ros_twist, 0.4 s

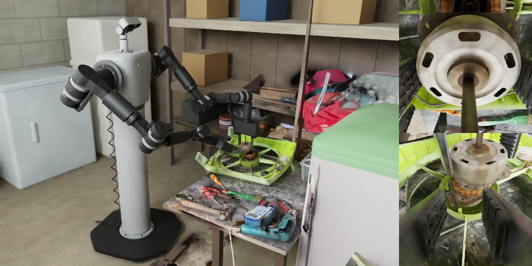R 564 169 156, 57 70 -43, 77 -64 -3, 28. L 624 216 165, 0 -4 -100, 96 -28 1, 70. Camera 1031 -1677 936, -32 88 -34, 94 34 0

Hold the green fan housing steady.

right_twist: {linear: {x: 0.001, y: 0.006, z: -0.060}, angular: {x: -0.14, y: 0.18, z: -0.06}}
right_gripper: {position: 0.028}
left_twist: {linear: {x: 0.012, y: 0.012, z: 0.000}, angular: {x: 0.07, y: -0.04, z: 0.08}}
left_gripper: {position: 0.030}
